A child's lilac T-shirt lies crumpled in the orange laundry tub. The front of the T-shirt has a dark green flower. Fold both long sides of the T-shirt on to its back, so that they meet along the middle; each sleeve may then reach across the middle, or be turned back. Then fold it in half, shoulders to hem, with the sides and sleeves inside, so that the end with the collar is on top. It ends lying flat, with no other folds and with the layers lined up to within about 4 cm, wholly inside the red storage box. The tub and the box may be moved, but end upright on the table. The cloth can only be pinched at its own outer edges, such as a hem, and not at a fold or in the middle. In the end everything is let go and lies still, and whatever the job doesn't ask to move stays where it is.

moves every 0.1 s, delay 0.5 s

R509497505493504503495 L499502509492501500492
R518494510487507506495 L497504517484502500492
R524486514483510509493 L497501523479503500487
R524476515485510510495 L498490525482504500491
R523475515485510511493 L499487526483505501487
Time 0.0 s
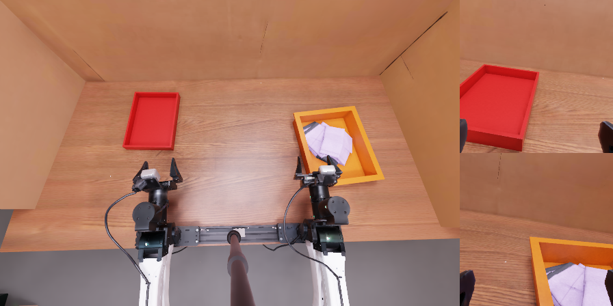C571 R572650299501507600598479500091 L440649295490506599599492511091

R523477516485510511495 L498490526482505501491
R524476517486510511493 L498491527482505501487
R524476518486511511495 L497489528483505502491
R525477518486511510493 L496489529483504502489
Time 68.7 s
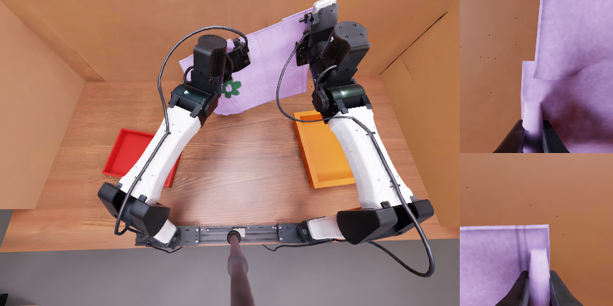C571 R552584371498507600593464505011 L490600366505527596537589473011

R502486517503498498490 L498501522
R502487516503498498490 L498501521
R502489514503499498490 L497503520500502502490
R502491513503499498490 L497504518
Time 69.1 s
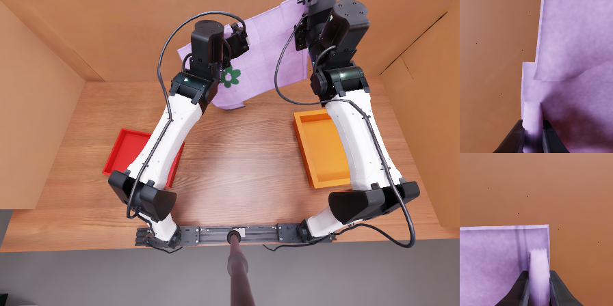C571 R551579378498505600592462504011 L489596375504522597539589478011

R502491510503499498490 L498505516
R502492510502499499490 L498505516
R502492511 L498505516
R502493511503499499490 L497506516
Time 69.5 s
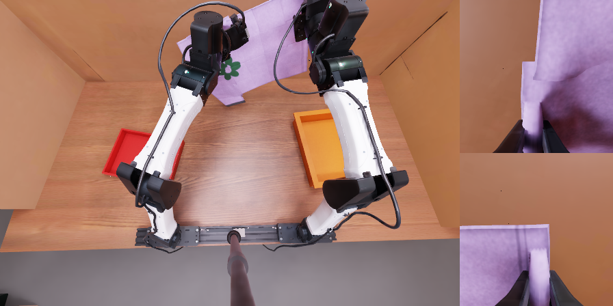C571 R550577383497504600592461504011 L489594380504521598540589479011

R503494508503499499490 L498507513
R503494505 L498507511
R503492504503499499490 L498507509
R503492504503499499490 L498506508
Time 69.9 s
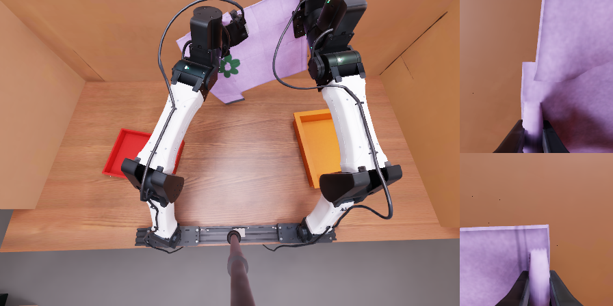C571 R550576386497504600592461504011 L489594383504520598540589480011

R504492504503499499490 L498507508
R503494503 L498507508
R502497502 L498506507
R500498501 L500505505
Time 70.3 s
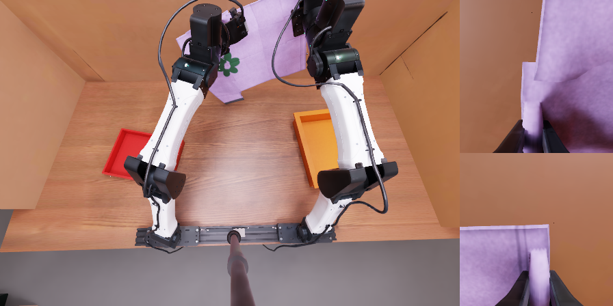C571 R549577387497504600592461504011 L489594384504520598540589480011

L500502502
hold
hold
hold
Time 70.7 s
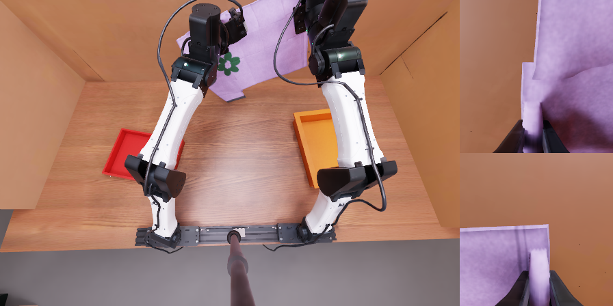C571 R550575388497503600592460504011 L488595385505521598539590479011

hold
hold
hold
hold
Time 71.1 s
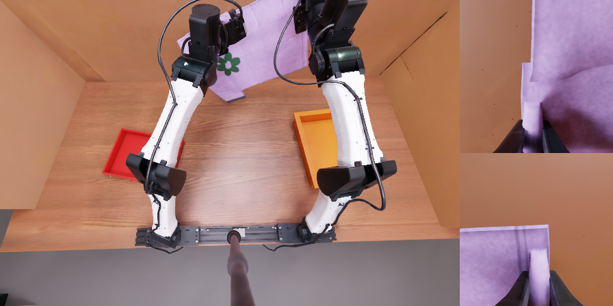C571 R550575388496502600591460504011 L488596386506521598538590478011

hold
hold
hold
hold
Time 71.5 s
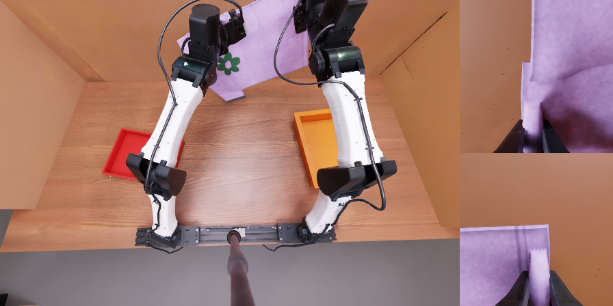C571 R550575388496502600591460504011 L488596386506521598538590478011

hold
R503508496500500501490 L501505495497501500490
R504517492500500502490 L502511491494503501490
R506530486497500503490 L503515487491504502490
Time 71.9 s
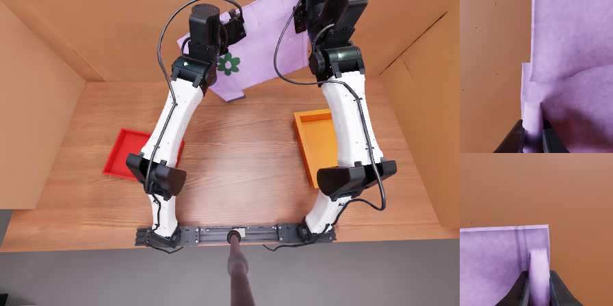C571 R550575388496502600591460504011 L488596386506521598538590478011

R506526479498500505490 L504516483490505503490
R507518472500499506490 L505512479490505503490
R508516469501499508490 L506508475490506504490
R509521468500499509490 L507505471491506505490
R509527468499499509490 L509504469491506505490
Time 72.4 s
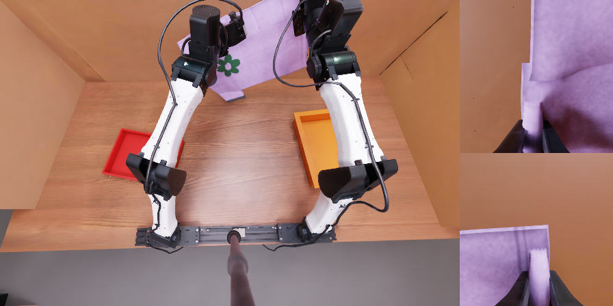C571 R551580389497501600592460503011 L489599386506526596537589474011

R506519476499499507490 L508499475495505504490
R506520475499499507490 L511500475494505504490
R506522471500499508490 L513506470491505505490
R505518474499499507490 L513502474494505504490
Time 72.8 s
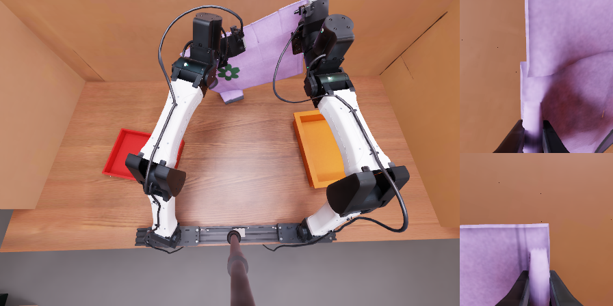C571 R553589384497501600593464503011 L489608382508541591532586459011

R505520473499499508490 L512498473495505504490
R506523470500500508490 L510500468493505505490
R505522471500500507490 L509501471493504504490
R505523470499500507490 L510503470493504504490
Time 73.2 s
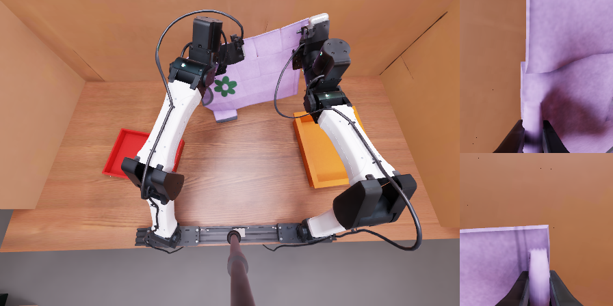C571 R556598378497502600595470504011 L488613376508551586526582449011

R505526468499499508490 L510506468491504505490
R505523470499499507490 L509504469492503504490
R505525469499499507490 L510502469493503504490
R504527467500499508490 L509502468492503504490
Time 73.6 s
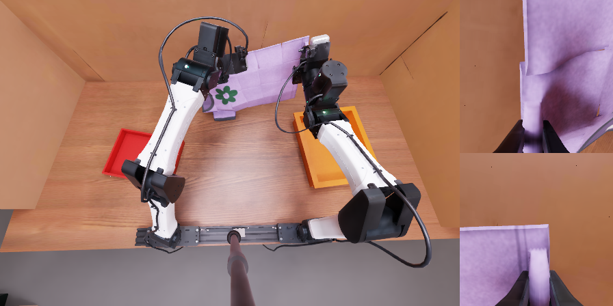C571 R558606371497501600597476503011 L491617369508560579520577439011

R504526469499499507490 L507500470493502503490
R504528469498500507490 L507499470494501503490
R504529467499500507490 L507500468494501502490
R503526469499499506490 L507499470496501502490
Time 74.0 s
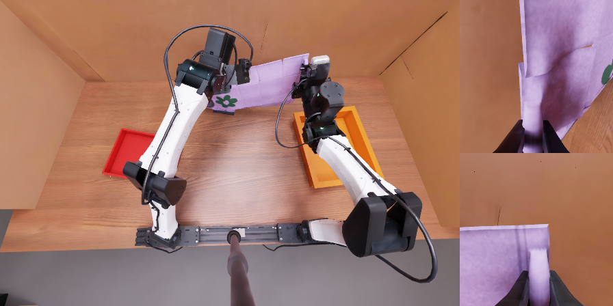C571 R559615364497501600598482503011 L493623361507571570513569429011

R503527468499499506490 L505503467495500502490
R503528465499499505490 L504509463493500503490
R502526468498499505490 L503510466494499502490
R501527467498500504490 L503512465495499502490
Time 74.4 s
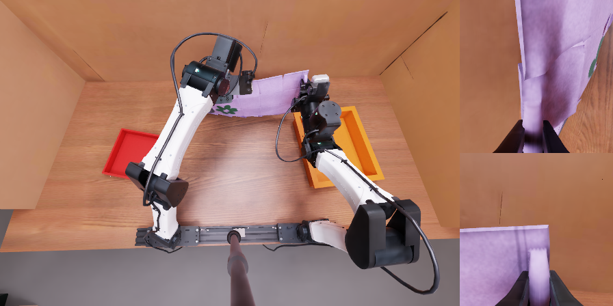C571 R561623355497501600599488503011 L494628353505579561507560421011

R501528464499500504490 L502514462494499502490
R501526467499500504490 L502510467496499501490
R500528466498499504490 L503511466496499501490
R500530464497499504490 L502514464495499501490
